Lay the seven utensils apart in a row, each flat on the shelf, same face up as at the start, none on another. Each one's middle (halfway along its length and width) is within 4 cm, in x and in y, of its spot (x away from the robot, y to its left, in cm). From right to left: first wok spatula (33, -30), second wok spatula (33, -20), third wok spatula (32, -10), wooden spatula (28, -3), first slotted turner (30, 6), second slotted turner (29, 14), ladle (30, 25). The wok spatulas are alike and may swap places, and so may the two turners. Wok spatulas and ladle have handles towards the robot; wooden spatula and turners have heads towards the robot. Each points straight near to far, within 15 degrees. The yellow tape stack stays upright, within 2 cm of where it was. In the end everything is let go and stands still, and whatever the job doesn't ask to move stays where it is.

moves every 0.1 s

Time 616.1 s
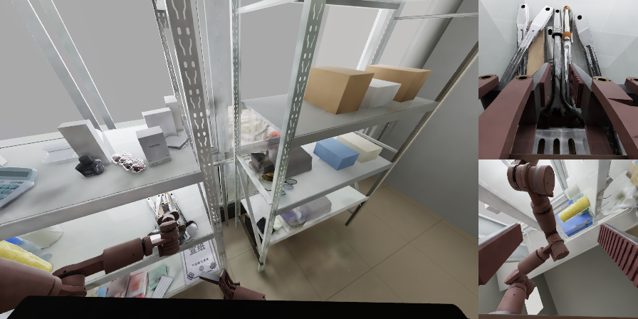C537 R468646292405503530487585448082e589618224 L405692387462568563585499552017e392622289 E500537

L501503496499500499479
L500501498499500500488
L500501499499500500488
L499501499500500500488
L499495498
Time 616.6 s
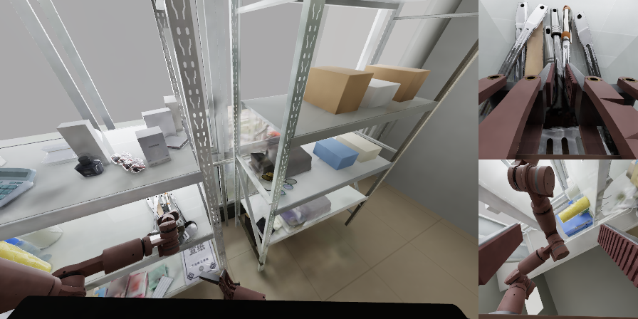C537 R468646292405503530487585448082e589618224 L405692386462569562585499552013e392623289 E500537

L499489498
L499487500
L500486501
L500486500
L500486500
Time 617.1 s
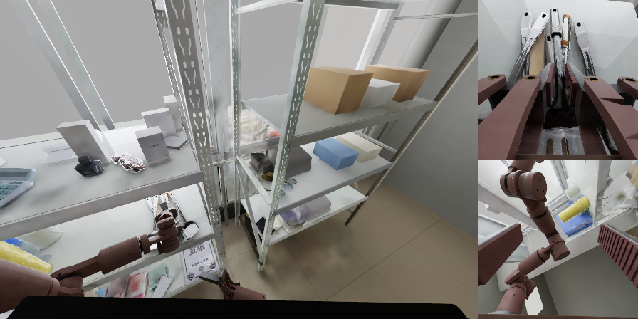C537 R468646292405503530487585448082e589618224 L405686385462569562585500552013e391623288 E500537

L500486500
L500485500
L500490500
L500497501
hold
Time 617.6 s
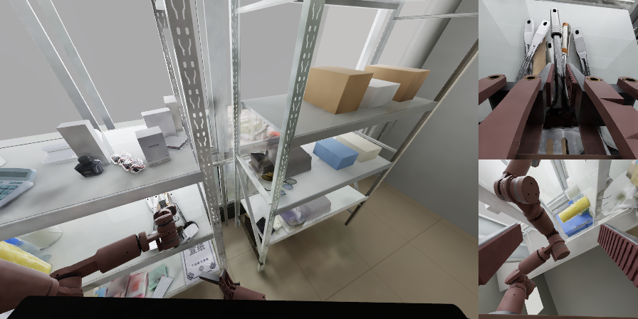C537 R468646292405503530487585448082e589618224 L405682385462569562585500553013e389623287 E500537

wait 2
L490503498e493500496
L464512493502498501490e475502486
L431520486505497502490e453502472
L409522478506499504490e435496460
L401516469505502505490e427486454
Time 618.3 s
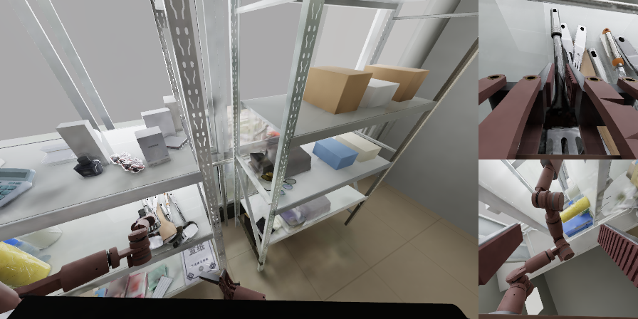C537 R466643285405503531486585448082e586616215 L374687374461563567585498552013e367619271 E500537

L408507466504505505490e426474453
L424500466502508504490e433465459
L445497469500511503490e444462467
L465496475499510502490e460466477
L481497484498506502490e477478489
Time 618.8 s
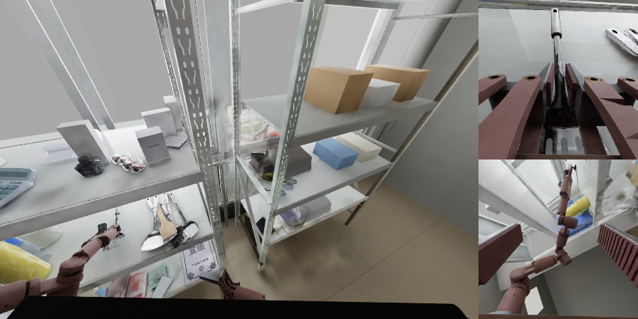C537 R468646292405503530487585448082e589618224 L346690366467560573591499541013e340606259 E500537

L493499494e491491497
hold
hold
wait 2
L500505500
L500511500
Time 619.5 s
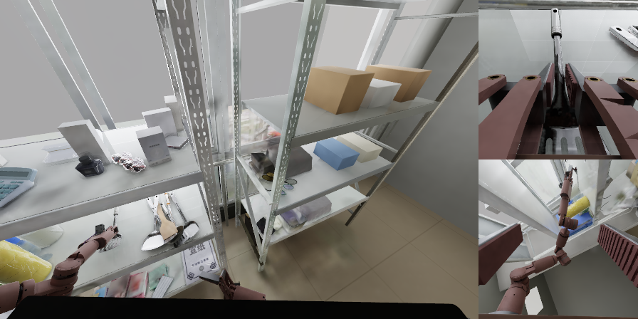C537 R468646292405503530487585448082e589618224 L344690365468560573592501539013e339605259 E500537

L500513500
L500514500
L500514500
L500509500
L501505500
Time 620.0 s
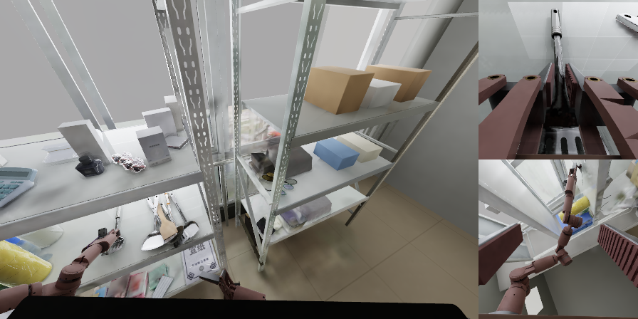C537 R468646292405503530487585448082e589618224 L343697365468560573592501539013e342608259 E500537

L500504500
L500504501
L500504500
L500502500500500499515
L500500500500500500515
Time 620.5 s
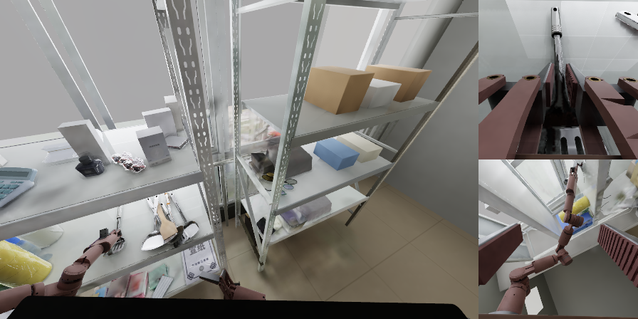C537 R468646292405503530487585448082e589618224 L344698365468560574592500539014e343609260 E500537

L500500500500500500513
hold
hold
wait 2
L500494499
L500488498
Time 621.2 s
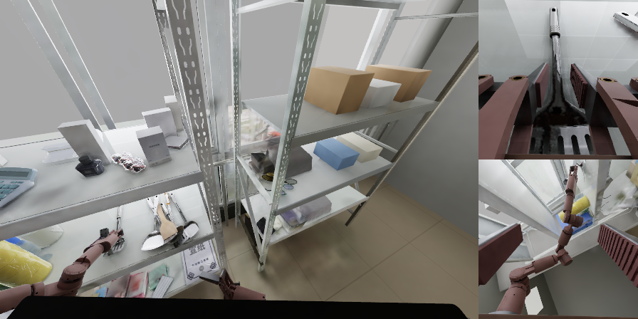C537 R468646292405503530487585448082e589618224 L345698365469560574592500539026e343609260 E500537

L501490499
L501490499
L501487499
L500486498
L500486498
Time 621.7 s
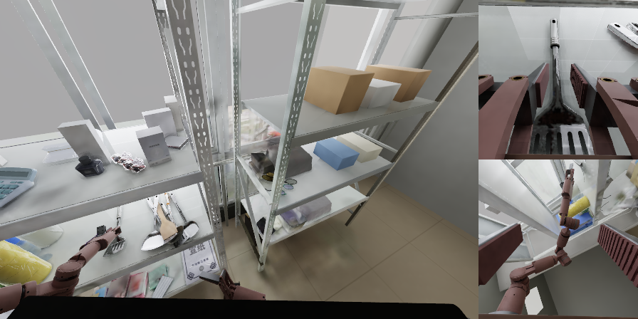C537 R468646292405503530487585448082e589618224 L345691364469560574592500539026e339605258 E500537

L500486498
L501487498
L500493498
hold
hold
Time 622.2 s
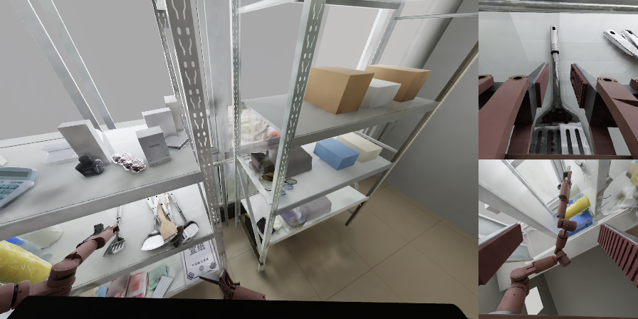C537 R468646292405503530487585448082e589618224 L345687364469560574592500539026e338604257 E500537

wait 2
L505500501e503503500
L517500502e512511499
L532499504499499500500e522521499
L547497506498499499500e533529501
L559495507497500498500e541531502
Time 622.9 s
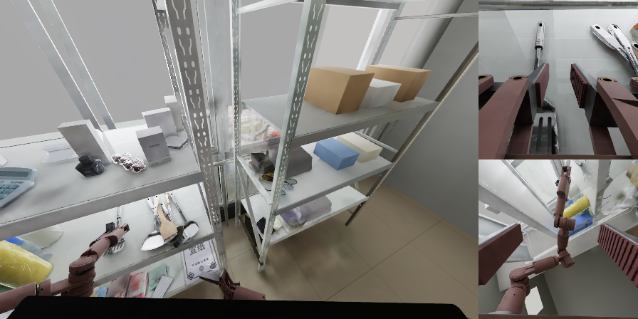C537 R468646292405503530487585448082e589618224 L356687364467561572592503539026e346611257 E500537

L565492507496501497500e546530505
L567490507496502496500e548526507
L562489506496503496500e545521508
L551489505496503496500e536514508
L532492504497502497500e523508506
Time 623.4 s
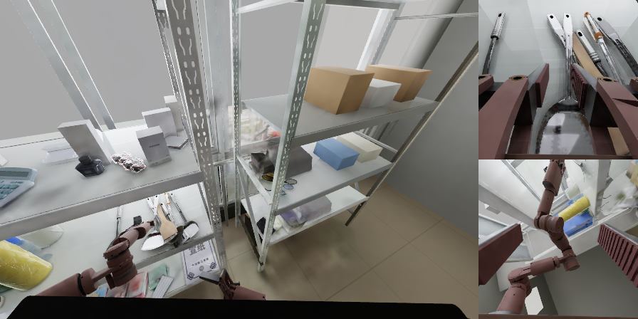C537 R468646292405503530487585448082e589618224 L389682366474569567594502535026e369624260 E500537

L513496502e509502502
L502498500
L500499500
hold
hold
L500509501e501500499
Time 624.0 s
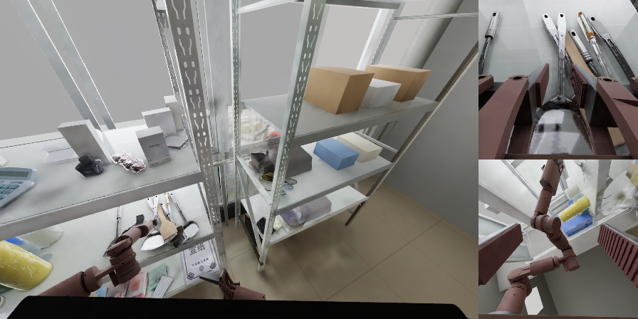C537 R468646292405503530487585448082e589618224 L391682367475570567594501535026e371625260 E500537

L500527501e502500498
L499531499e502500498
L499516499e501500499
L500503499
hold
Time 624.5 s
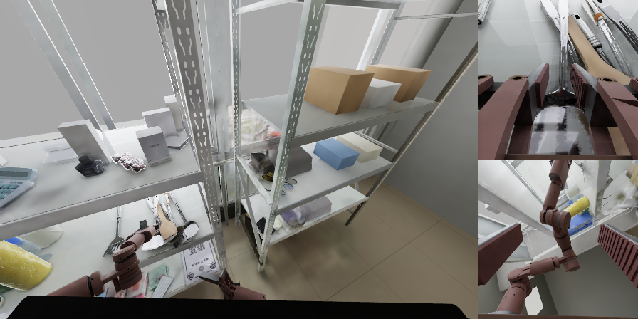C537 R468646292405503530487585448082e589618224 L390691366474570567594501535026e372625260 E500537

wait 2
L500505502
L501511505
L501512506
L500511506501501500500
L499509503
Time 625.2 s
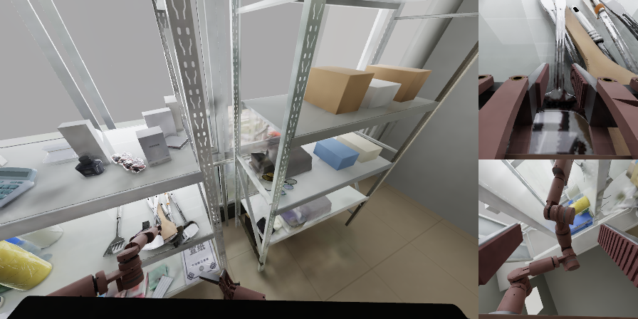C537 R468646292405503530487585448082e589618224 L391696368475570567594500534026e373625262 E500537

L499507500
L500507500
L500507500
L500503500500500500474
L500500500500500500474
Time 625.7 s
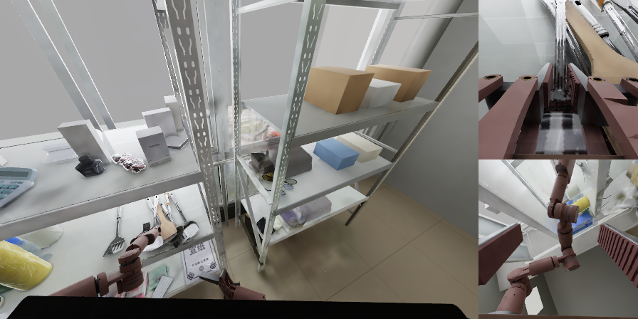C537 R468646292405503530487585448082e589618224 L391699369475569568594501534017e373625262 E500537

L500499500500500500484
L500499500500500500488
L500500500500500500488
L500500500500500500488
L498497499
L495494498
L496490499
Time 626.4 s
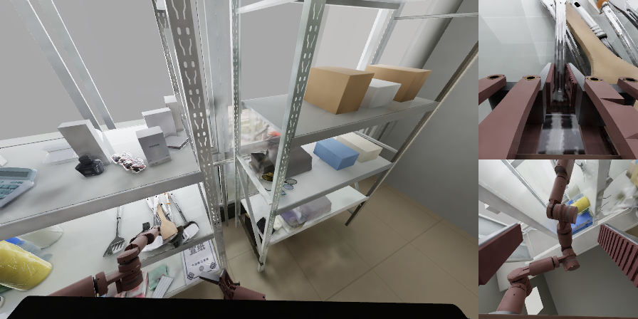C537 R468646292405503530487585448082e589618224 L391698368476569568594500534013e372625261 E500537

L497487499
L499486500
L499486500
L499486499
L499486499
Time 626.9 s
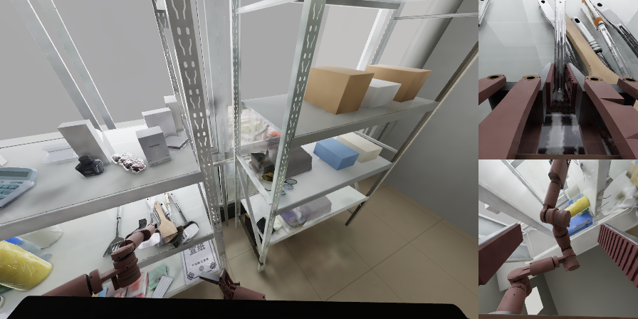C537 R468646292405503530487585448082e589618224 L389691368475569568594500534013e370625261 E500537

L499486499
L499485500
L500490500
L500496500
hold
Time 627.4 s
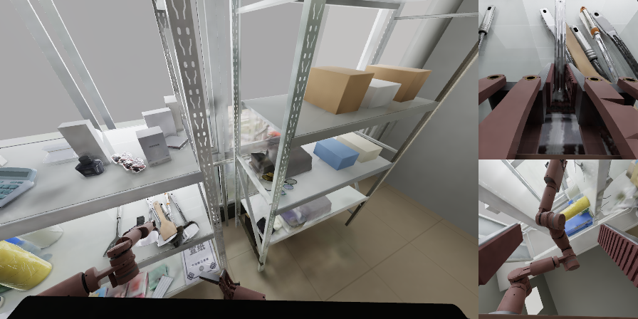C537 R468646292405503530487585448082e589618224 L389686368476569568594500534013e369624260 E500537

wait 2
L502500499500500499490e499499499
L507501497501501496490e495498494
L514501493503502491490e490496487
L521501487505503486490e485493479
L528501481505503482490e482490474
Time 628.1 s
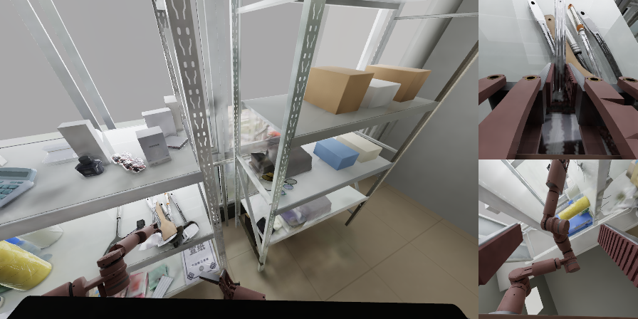C537 R468646292405503530487585448082e589618224 L397686364490568572593482531013e364622254 E500537

L536499473503504479490e480488471
L543494464501506476490e478484468
L548490455499506472490e476479465
L552485447497506470490e475476465
L554478439494506469490e476473467
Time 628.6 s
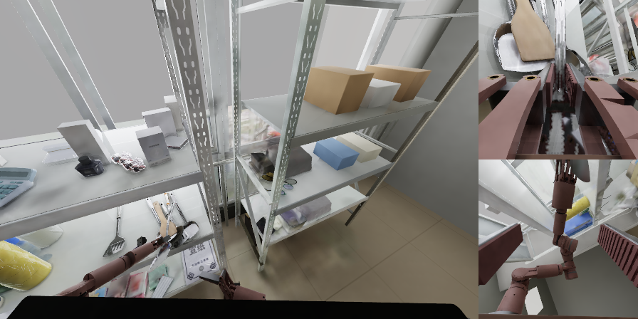C537 R468646292405503530487585448082e589618224 L423679342532563570574437523013e352612237 E500537

L554471433490506468490e477470468
L552465430488507468490e479469471
L548459430486507470490e481468475
L541456433485506473490e483469479
L535454439484505474490e485470483
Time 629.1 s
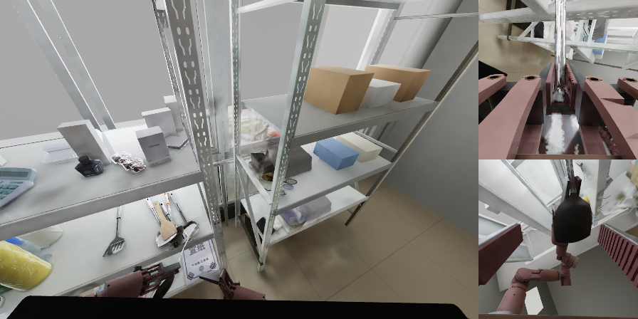C537 R468646292405503530487585448082e589618224 L448658306572548550532413538013e342597224 E500537

L528457446486506479490e488474486
L521461457488504482490e490478490
L514470469490503487490e494483492
L507483482494502493490e496490497
L502494493e499496498
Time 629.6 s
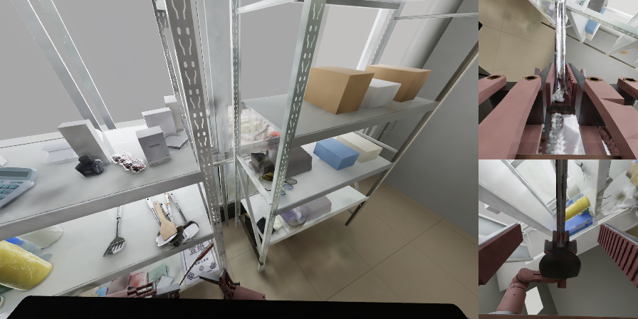C537 R468646292405503530487585448082e589618224 L457643289585537538514415551013e338588220 E500537

hold
hold
hold
hold
R496504501500500500460 L504504499
R491508501500500500460 L507508498
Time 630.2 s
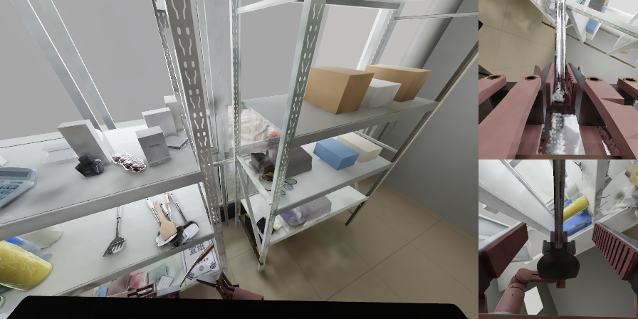C537 R467647291404504529487584448073e589618224 L457643289585537537514416552013e338588220 E500537

R489508501500500500465 L508508498
R490509502500500500484 L508508498
R490509502 L508508498
R490508502 L508508498
R492506502 L507507499
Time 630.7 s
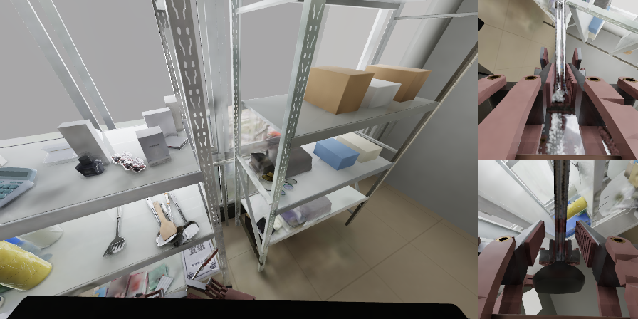C537 R462652292404504529487584448037e582618227 L461648287585537537514416552013e342593218 E500537

R496503501500500500462 L503503500
R499500500500500500462
R500499500500500500475
R500500500500500500486
R500500500500500500486
R500500500500500500486
L500499500500500500524
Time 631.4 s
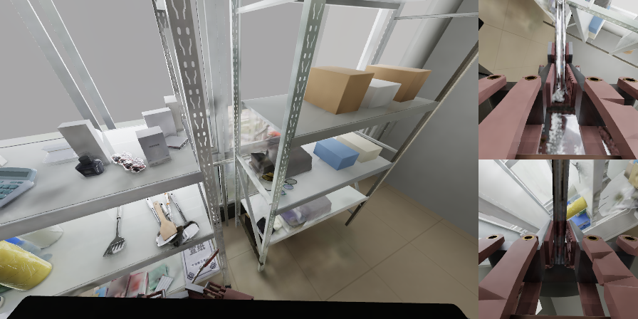C537 R461653292404504529487584448014e581618228 L462649287585537537514416552014e343593218 E500537

L500499500500500500524
L500499500500500500520
hold
hold
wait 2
L494500502
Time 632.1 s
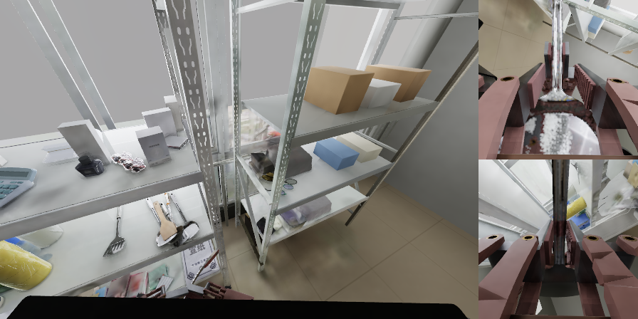C537 R461653292404504529488584448014e581618228 L462649287585537537514415551035e343593218 E500537

L489500504
L486501504
Re505502504 L486501504
Re506503504 L492500502
R500499499478500506490 L497499499
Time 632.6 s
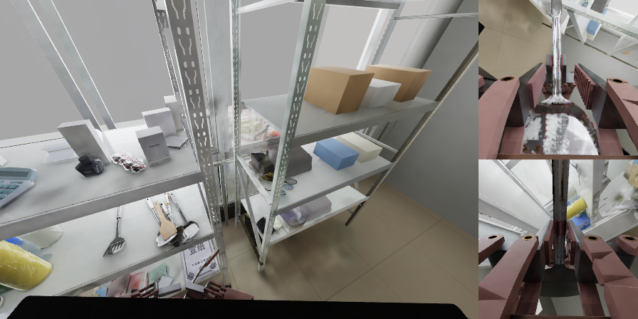C537 R461653292405504530487584448014e582618229 L456649289585536538514415551035e341591219 E500537

R500499500456501512490 L499498497
R500499500453501514490 L499497496
R500500500452502514490 L499497496
R500501500452501513490 L499498496
R500500499452501513490 L499498496
